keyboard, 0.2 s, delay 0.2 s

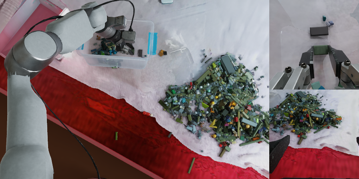R 402 1046 -14, 21 57 79, 97 -1 -25, 100. L -12 1253 551, 43 90 -4, -7 -1 -100, 22. Camera 1274, 0 96 29, 100 0 0

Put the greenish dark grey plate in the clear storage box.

L> z12
